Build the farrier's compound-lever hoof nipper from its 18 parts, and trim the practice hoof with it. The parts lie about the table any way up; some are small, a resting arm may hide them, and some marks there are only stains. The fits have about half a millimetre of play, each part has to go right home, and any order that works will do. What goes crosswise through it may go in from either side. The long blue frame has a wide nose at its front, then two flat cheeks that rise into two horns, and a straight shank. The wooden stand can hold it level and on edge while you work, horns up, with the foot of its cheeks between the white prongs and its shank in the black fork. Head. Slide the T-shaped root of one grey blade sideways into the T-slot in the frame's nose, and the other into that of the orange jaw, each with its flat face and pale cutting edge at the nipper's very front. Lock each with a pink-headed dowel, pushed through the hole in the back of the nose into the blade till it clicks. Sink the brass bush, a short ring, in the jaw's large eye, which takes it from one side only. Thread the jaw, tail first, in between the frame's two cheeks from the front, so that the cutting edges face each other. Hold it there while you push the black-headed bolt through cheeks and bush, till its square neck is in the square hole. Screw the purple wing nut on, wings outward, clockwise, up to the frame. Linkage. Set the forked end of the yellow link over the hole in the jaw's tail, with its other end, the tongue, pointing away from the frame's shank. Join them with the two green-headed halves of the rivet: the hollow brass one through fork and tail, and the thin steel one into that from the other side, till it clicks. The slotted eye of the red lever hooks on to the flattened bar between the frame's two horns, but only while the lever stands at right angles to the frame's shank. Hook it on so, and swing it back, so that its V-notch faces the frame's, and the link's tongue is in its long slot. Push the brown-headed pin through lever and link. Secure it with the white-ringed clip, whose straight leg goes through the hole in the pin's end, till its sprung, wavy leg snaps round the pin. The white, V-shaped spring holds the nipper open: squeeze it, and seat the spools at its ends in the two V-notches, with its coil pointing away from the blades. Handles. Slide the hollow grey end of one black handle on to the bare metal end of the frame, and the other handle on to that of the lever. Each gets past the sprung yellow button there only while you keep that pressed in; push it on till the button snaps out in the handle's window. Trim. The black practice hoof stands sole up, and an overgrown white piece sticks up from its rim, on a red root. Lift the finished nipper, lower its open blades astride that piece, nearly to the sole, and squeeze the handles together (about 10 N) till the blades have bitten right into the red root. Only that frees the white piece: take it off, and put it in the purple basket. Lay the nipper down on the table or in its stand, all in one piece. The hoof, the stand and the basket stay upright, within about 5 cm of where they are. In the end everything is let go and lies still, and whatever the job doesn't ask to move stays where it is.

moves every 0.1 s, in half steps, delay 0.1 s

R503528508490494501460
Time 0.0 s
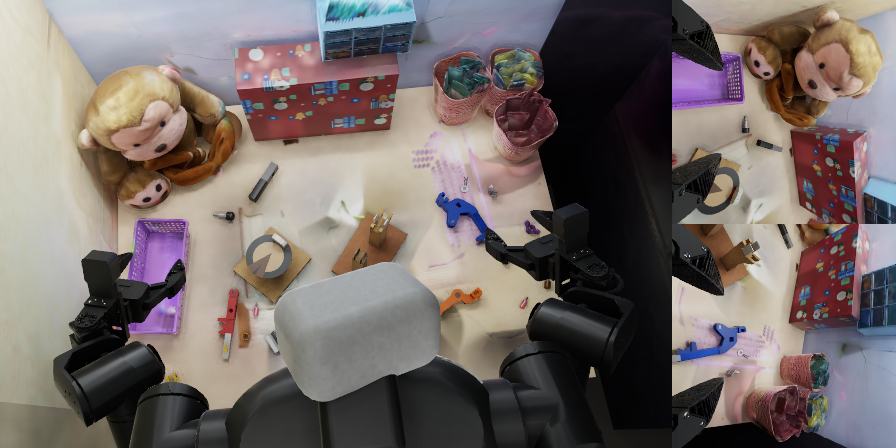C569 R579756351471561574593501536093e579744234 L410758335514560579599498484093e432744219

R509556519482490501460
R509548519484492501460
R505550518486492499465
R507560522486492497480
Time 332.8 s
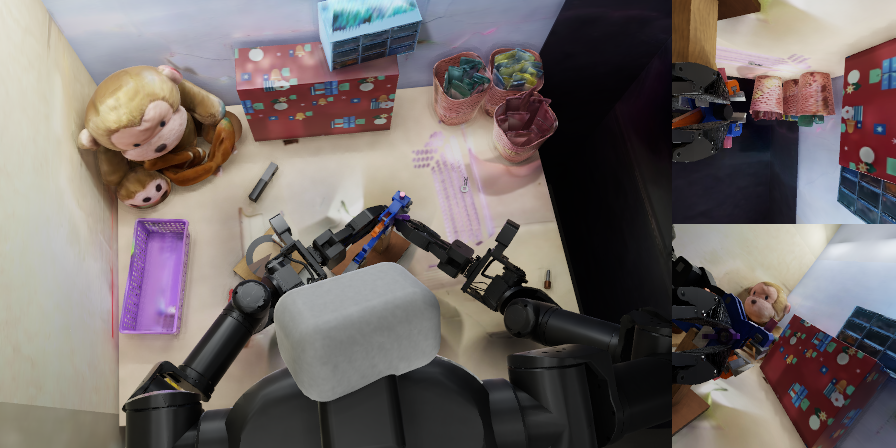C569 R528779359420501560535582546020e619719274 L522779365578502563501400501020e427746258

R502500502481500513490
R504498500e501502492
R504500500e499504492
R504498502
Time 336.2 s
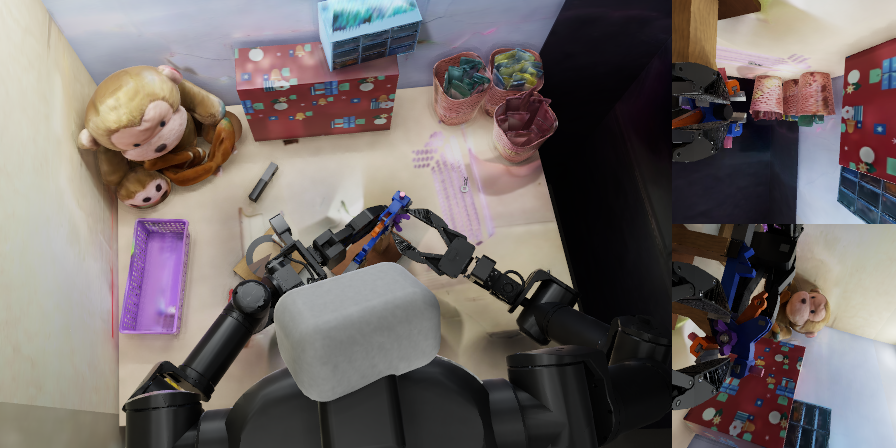C569 R528779358419502559556468576051e614725273 L522779365578502563501400501020e427746258

R504496506548500465500
R502496502540500473500
R502490504552500465500
R500496500574500447500
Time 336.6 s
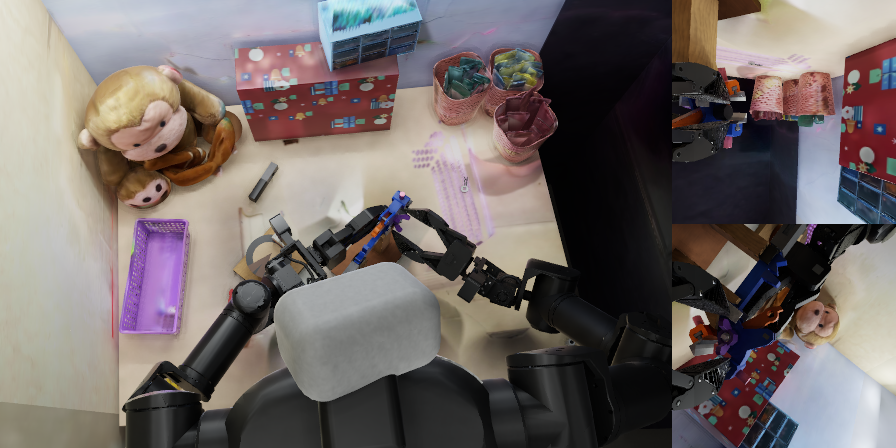C569 R528780359420502560543433560051e615724273 L522779365578502563501400501020e427746258

R500488500586498439500
R496486496586496439500e516490469
R494490494584498441500e510500467
R496490496584500441500
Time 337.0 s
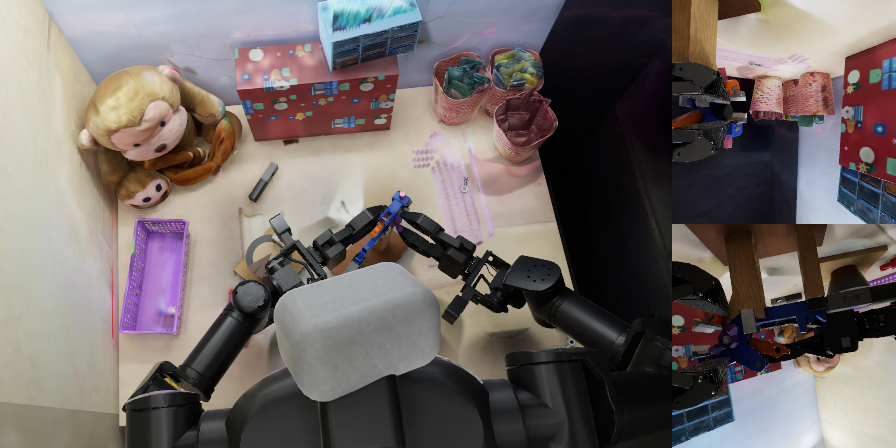C569 R529780360420501560503400506051e618721270 L522779365578502563501400501020e427746258

R493494492582498441500
R493498490546496467500
R495502492510498493500
R496500496
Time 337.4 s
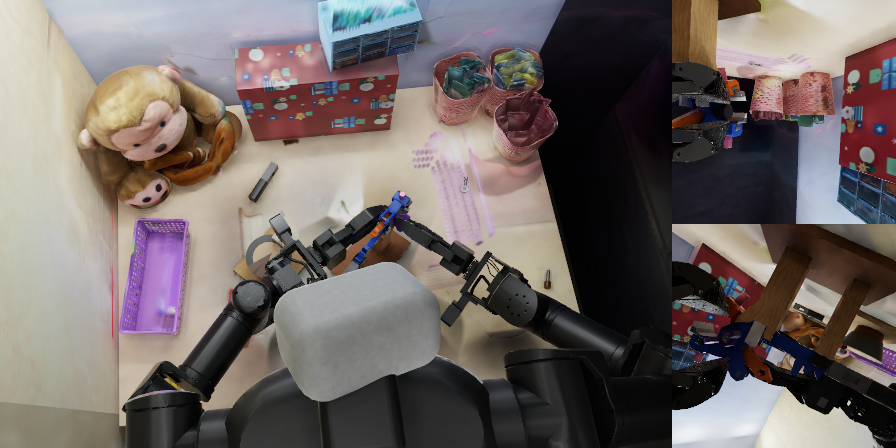C569 R529779359420500560472411463051e619722267 L522779365578502563501400501020e427746258

R498498498
R496498498
R496498498
R498498498
hold
R502500496502502504477
R506500494505502508477
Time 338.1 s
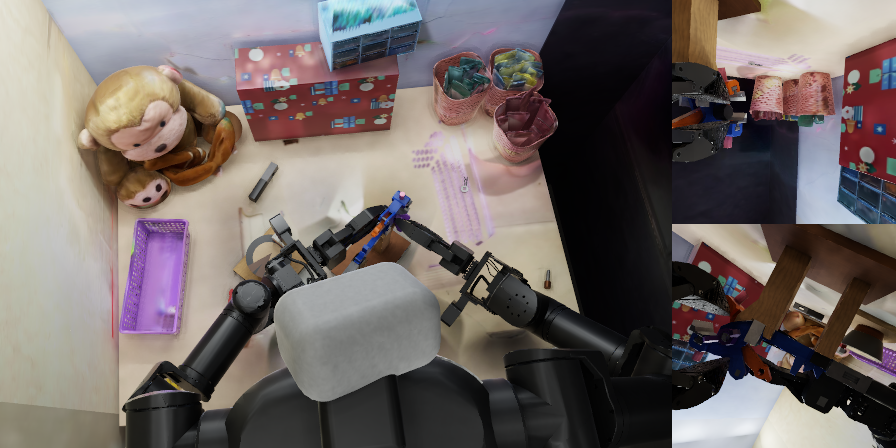C569 R528778359420499560473412462049e619722266 L522779365578502563501400501020e427746258

R506504496504502506460
R504504500500502502465
R502502500500500500476
R502500500500500500481
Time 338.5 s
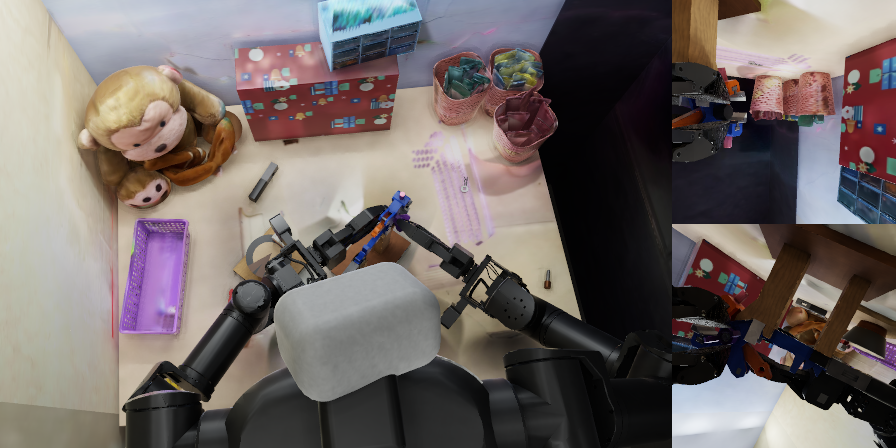C569 R529779358420496560475411461020e618723266 L522778365578501563501400501020e427746258

R502500500500500500481
R502500500500500500481
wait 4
R500500500479500517490
R500500502456498531490
R500500502450496537490
R500500502452498537490
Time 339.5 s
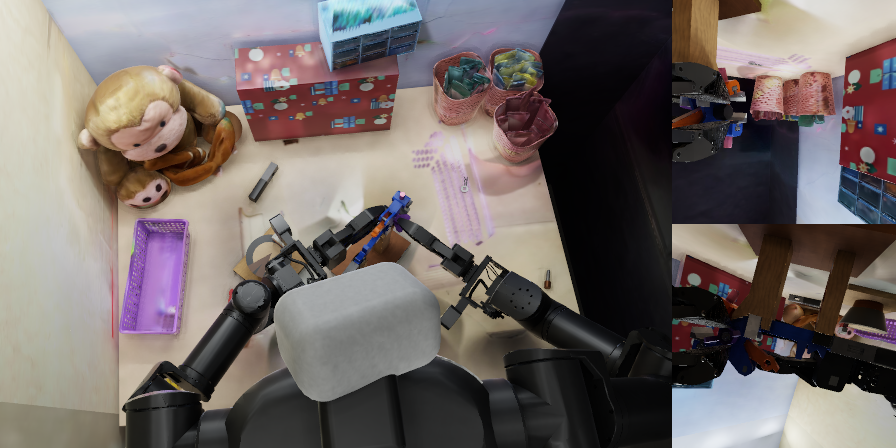C569 R529779358421496561490402481020e618723267 L522779365578502563501400501020e427746258

R500500502452498537490
R498500504452498537490
R496500506452498537490
R493500508452498537490
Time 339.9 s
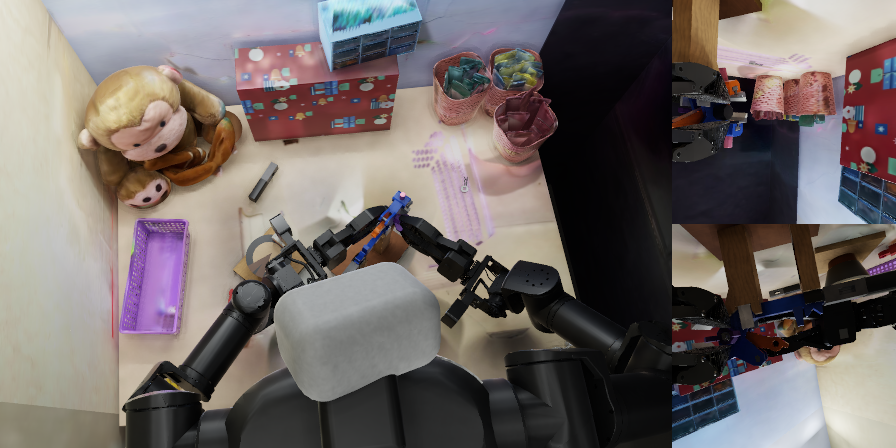C569 R529779358421496561518403517020e617723270 L522778365578501563501400501020e427746258

R496500506452496537490
R498500504452496537490
R500500500500500500490
R500500500500500500490
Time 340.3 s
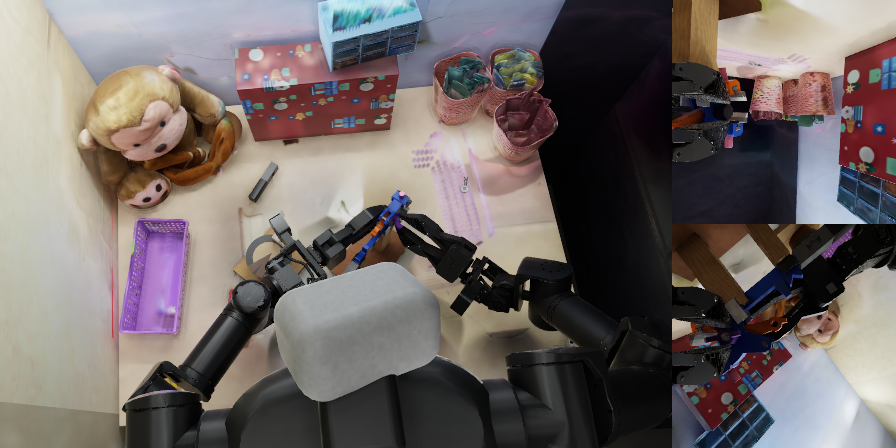C569 R529779359421496561538419544020e614725272 L522778365577502563501400501020e427746258

R500498500490498507490
R500500500494500506490
hold
R500500502500500500532
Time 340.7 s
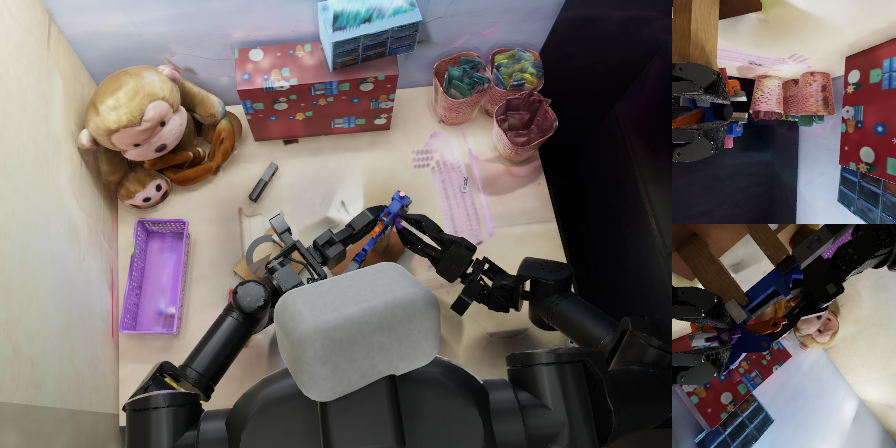C569 R529779358421496561539420546020e614725272 L522778365578501563501400501020e427746258

R500500502500500500532
R498500500500500500528
R498500500500500500512
hold
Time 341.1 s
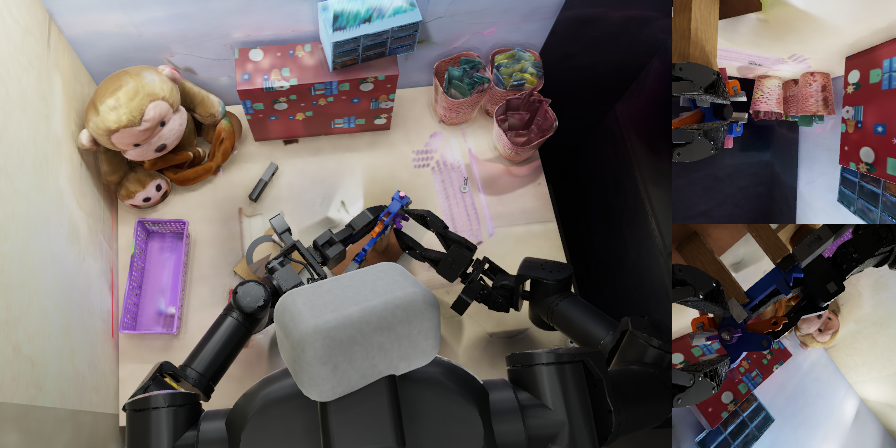C569 R529779359421496561539420546049e614725272 L522778365578501563501400501020e427746258

hold
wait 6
R508502493 L500500500500500500514
R517502487 L500500500500500500513
R519502485 L500500500500500500512
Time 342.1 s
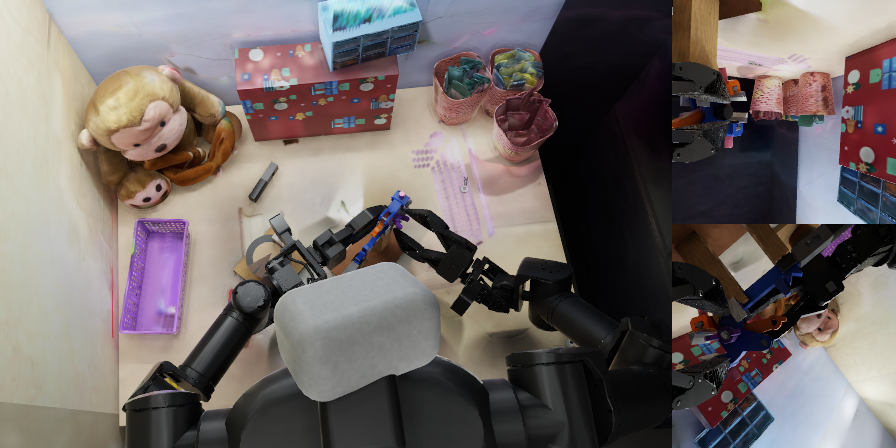C569 R529778358421496561540420546051e614725272 L522778365578501563501400501024e427746258

R517502487 L500500500500500500505
R515500489
R513502491
R512500493
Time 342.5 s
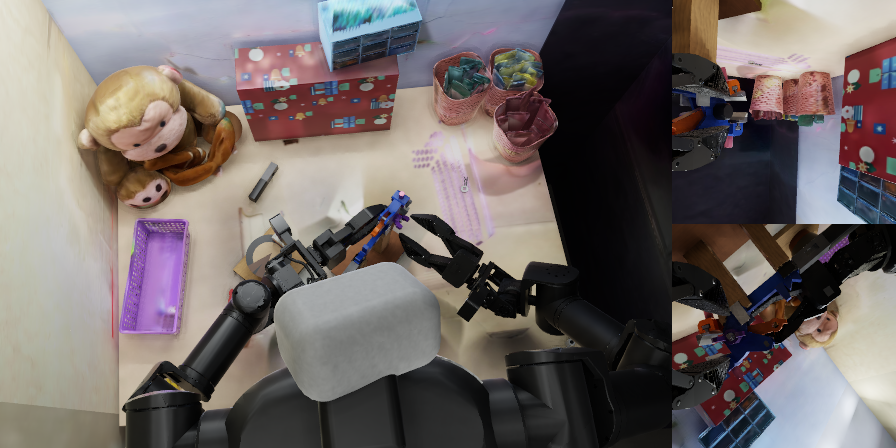C569 R532779356421496561539421546051e616724271 L522778365578501563501400501032e427746258

R512500495
R512500495
R512500495
R508502497
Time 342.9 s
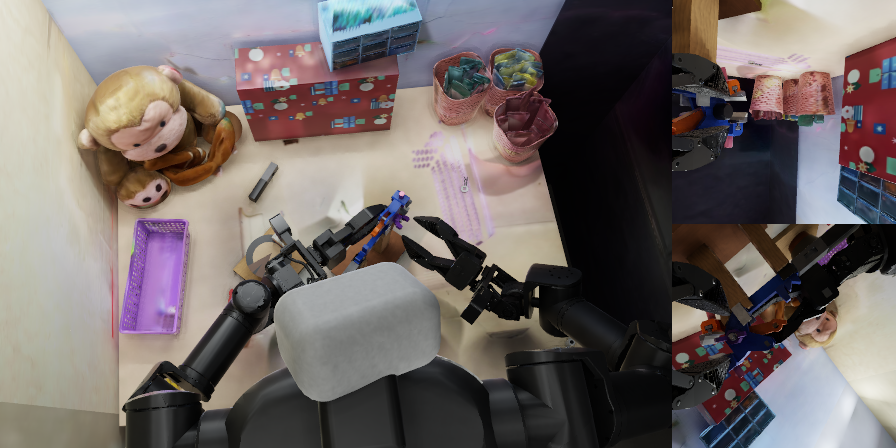C569 R534779354421496561540421546051e616723270 L522778365578501563501400501032e427745258

R506500500 Le492496505
R504500500 Le492496505
R504500500
R504500502
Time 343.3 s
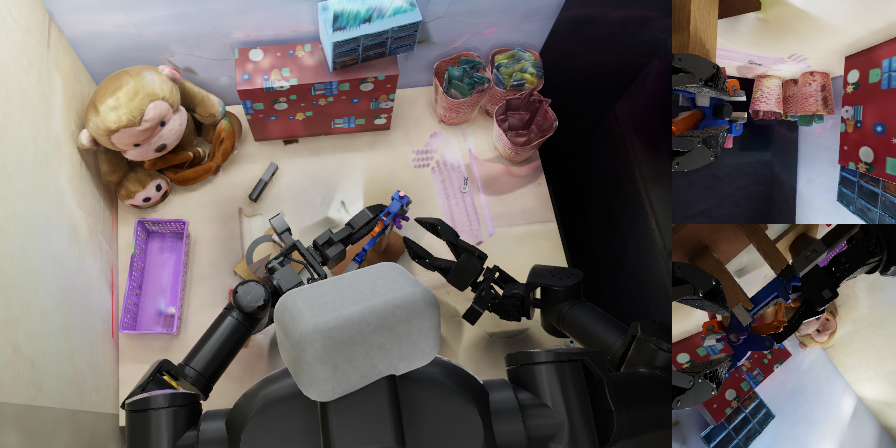C569 R534779354421496561539421546051e617723270 L522778365578501563501400501032e426745259

R504500502
hold
hold
hold
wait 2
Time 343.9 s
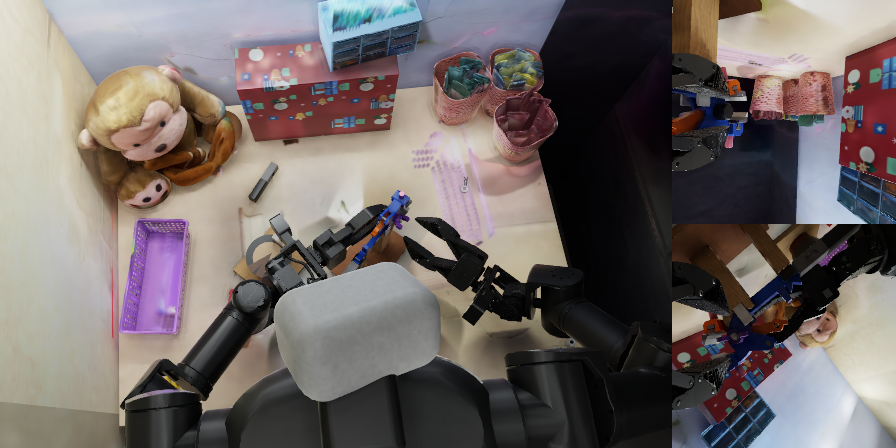C569 R534779354421496561539420546051e617723270 L522778365578501563501400501032e426745258

L481500487
L464498472
L454504465
L456502463
L464480468512506501495
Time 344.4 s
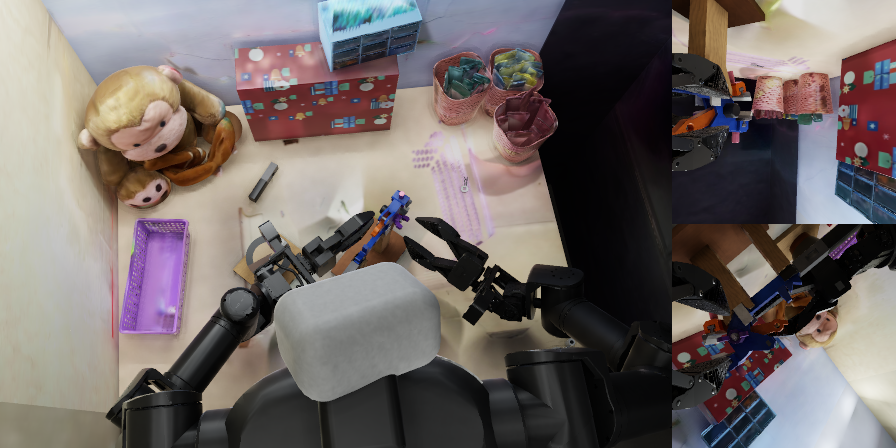C569 R534779354421496561539420546051e617723270 L516778360578501563501400501032e420744255

L470460472526510502495
L487444481534506502500
L503436484536502502500
L515428483530500500500
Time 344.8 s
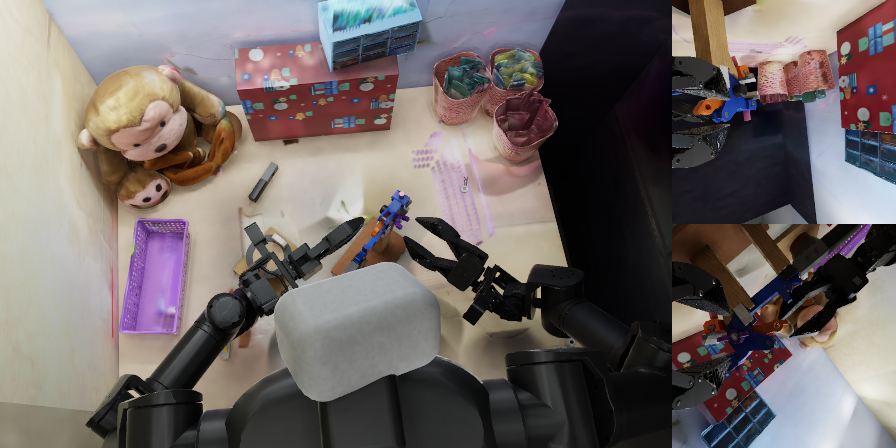C569 R534779354421496561539420546051e617723270 L511769356580490559502402481028e415742251

L515430483524496500500
L515430485524496500500
L509458491514498499500
L503456492510496499500e507504480
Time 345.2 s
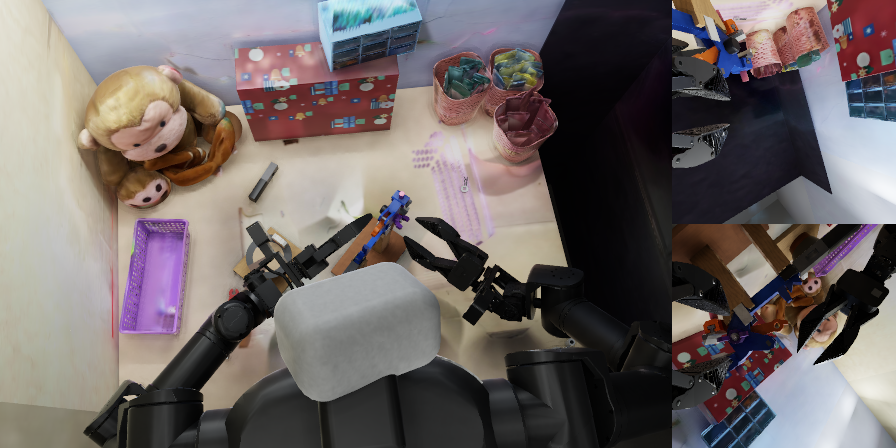C569 R534779354421496561539420546051e617723270 L514755353579480557502407464028e414742248

L503442490514492499500e508506472
L507424490516490497500
L507452492510494499500
L485458487514490497500
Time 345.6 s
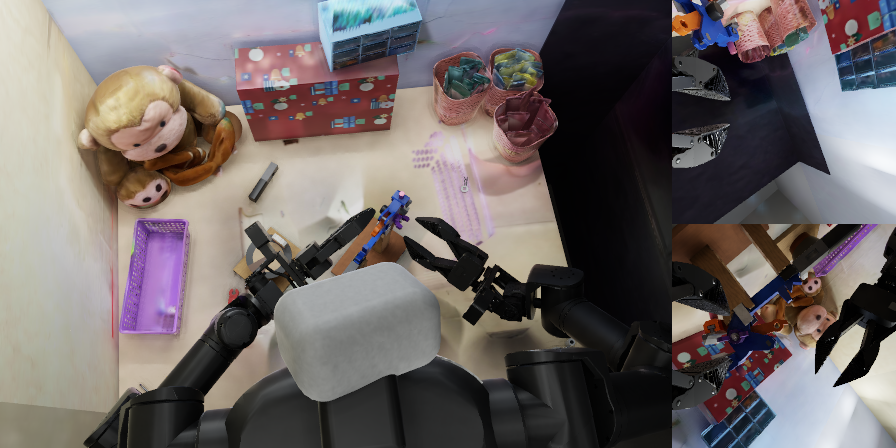C569 R534779354421496561539420546051e617723270 L515744351576474559504411455028e415742244

L463454482520482497500
L471464482516486497500
L465470480514482497500
L449466479516476497500
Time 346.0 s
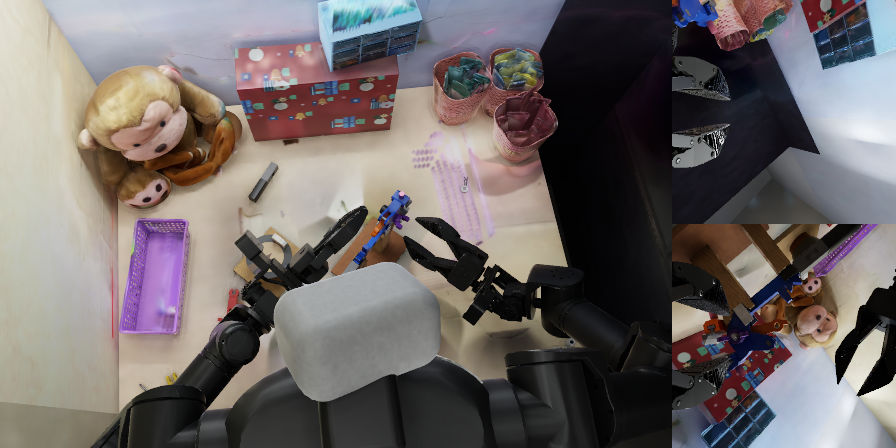C569 R534779354421496561539420546051e617723270 L510735348570465563507417445028e415742237

L459476479510482497500
L453482481508478499500
L439480480510472499500
L453488481506478498500
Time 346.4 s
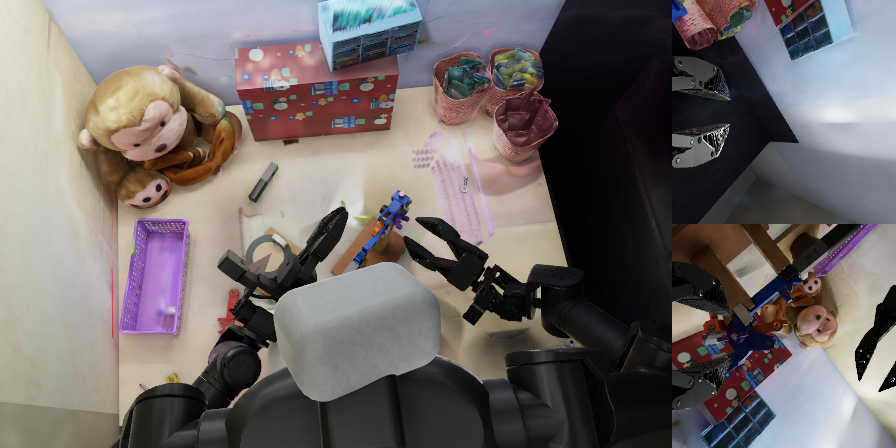C569 R534779354421496561539420546051e617723270 L500729344558457569516422439028e415741228

L451494483504478498500
L437496480504472498500
L447502483500476498500
L447508483498476500500
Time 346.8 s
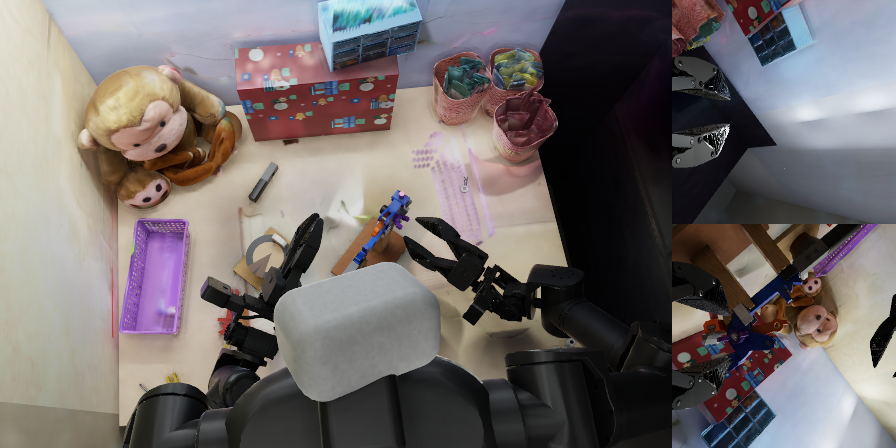C569 R534779354421496561539420546051e617723270 L489727341545454577525424440028e417739218

L435512482498470502500
L445516484496476502500
L449522485494476502500
L437524482492472503500e527484452
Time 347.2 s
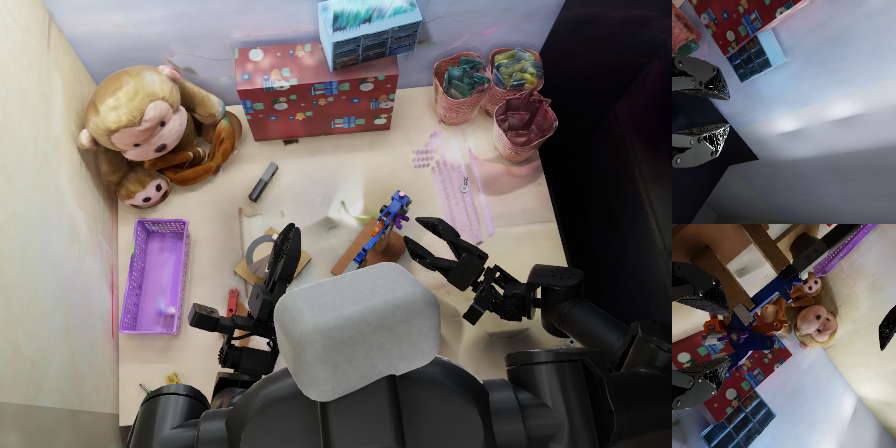C569 R534779354421496561539420546051e617723270 L477729337531455584536424446028e420736210

L447526483492476503500
L447530483490476505500
L443538482488474507500
L449538483490478507500
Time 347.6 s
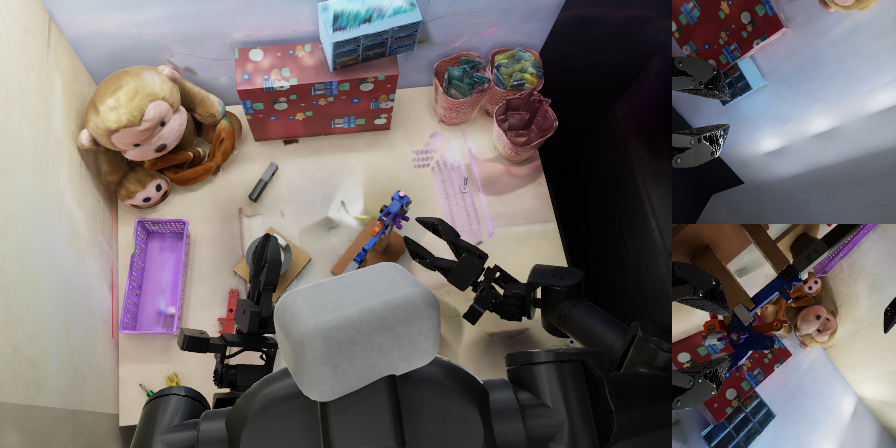C569 R534779354421496561539420546051e617723270 L466734334517461591548423458028e424734202

L451542481487480509500
L449548479485478509500
L453548479485480509500
L455550477483482511500
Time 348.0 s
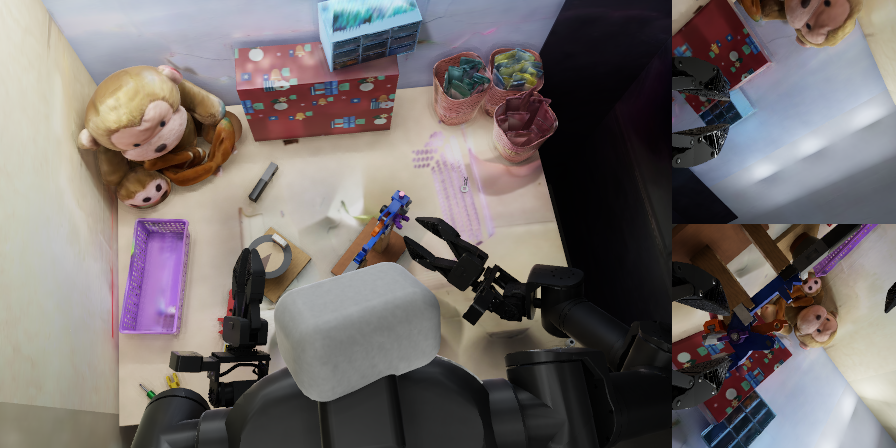C569 R534779354421496561539420546051e617723270 L456742330505470595557423472028e428730197

L452552473483482513500
L456552473483484511500
L458554471483484511500
L456556469483484513500
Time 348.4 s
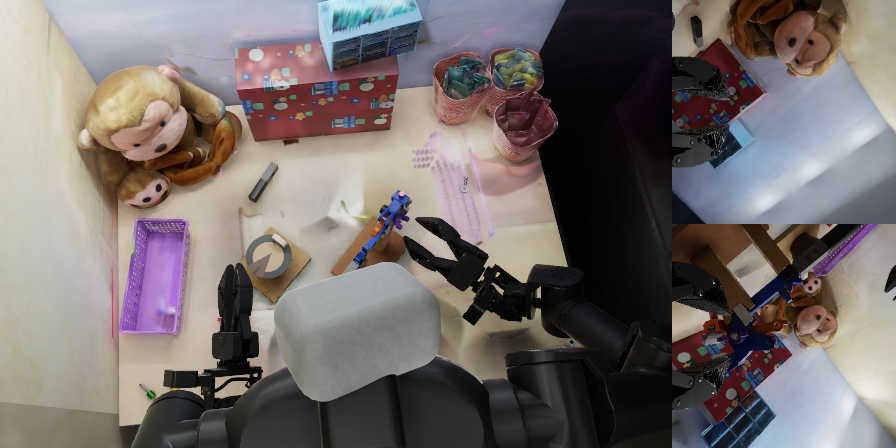C569 R534779354421496561539420546051e617723270 L448751326496480598566426488028e430727192

L458556469481484513500
R505504490492494493481 L460554467481486515500e495486488
R507508480485490489481 L460556463481486515500e491486489
R508508474483488489485 L464558462481490515500
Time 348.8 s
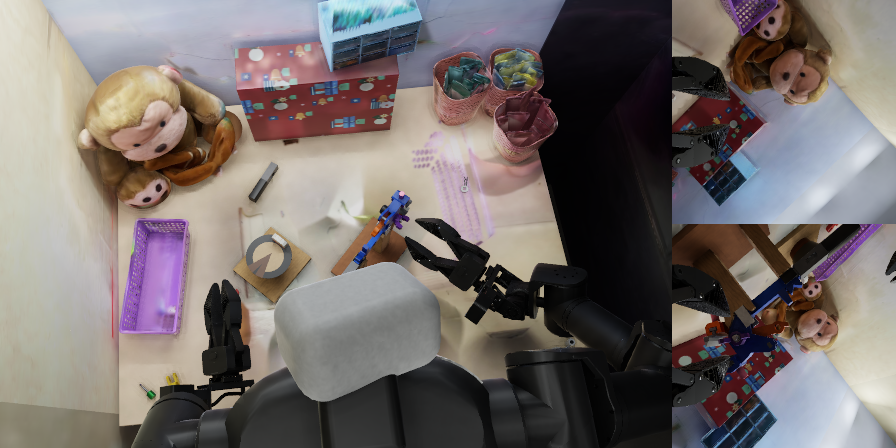C569 R535779353419501559536421550042e618721270 L439761320486491599573432504028e431725189

R504514464483488489494 L469558458481492513500
R509514460483488489500 L465558456481490513500
R511516459483488487500 L467558454481490513500
R506510470489492491500 L478540469487494509500
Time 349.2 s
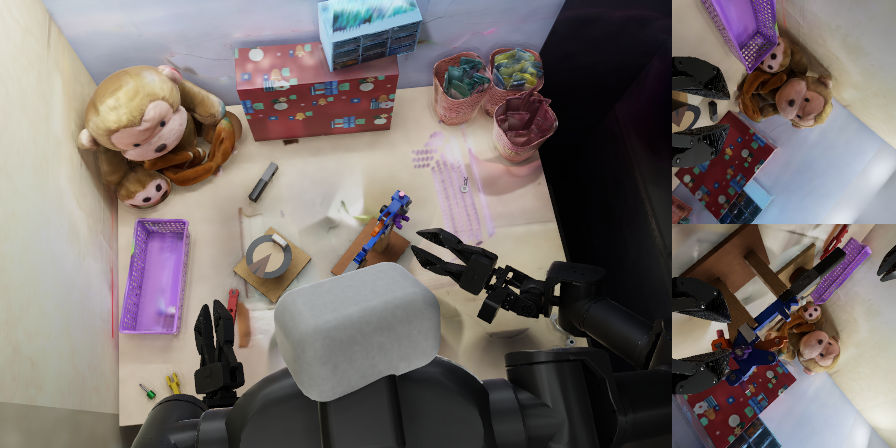C569 R538782347415515551525425562033e624714270 L433772312481502598578440517028e431722187

R506512468488492493500 L478538465489496509500e490494497
R509518456485490491500 L475544454487494511500e490492495
R513520451483488489500 L477556446483496511500
R506512466489492491500 L488540463488498507500
